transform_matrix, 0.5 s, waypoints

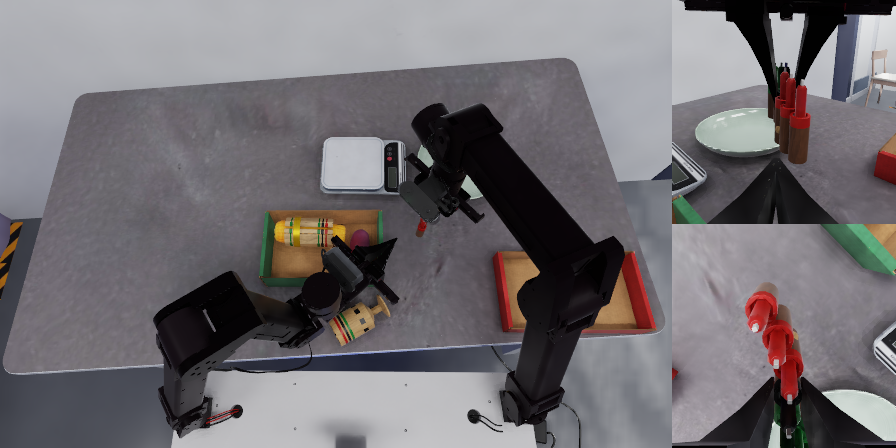R 357 -174 150, 1 1 -100, 79 62 1, 16. L 289 -87 130, 66 -75 1, -75 -66 0, 0. Camera 0 -14 878, 41 4 -91, -2 -100 -5
right matrix: -0.619 0.785 0.009 0.357 0.785 0.619 0.005 -0.174 -0.001 0.010 -1.000 0.150; gripper: 0.016
left matrix: -0.008 -0.755 0.656 0.289 0.008 -0.656 -0.755 -0.087 1.000 0.000 0.011 0.130; gripper: 0.000

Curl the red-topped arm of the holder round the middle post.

right matrix: -0.656 0.755 0.005 0.356 0.755 0.656 -0.002 -0.166 -0.005 0.003 -1.000 0.150; gripper: 0.000
left matrix: -0.007 -0.755 0.656 0.289 0.008 -0.656 -0.755 -0.087 1.000 0.000 0.010 0.130
